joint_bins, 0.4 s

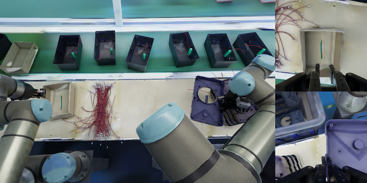R joints 34 -102 118 -94 -101 -38, 252 -506 203, -28 8 -96, 28 96 0, 4. L joints 93 -119 132 -118 -89 -4, 332 432 227, 26 4 -97, -14 99 0, 22. Camera 21 -46 929, 43 -2 -90, -2 -100 2

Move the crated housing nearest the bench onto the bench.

156 154 161 70 128 132 0 128 128 128 128 128 128 63
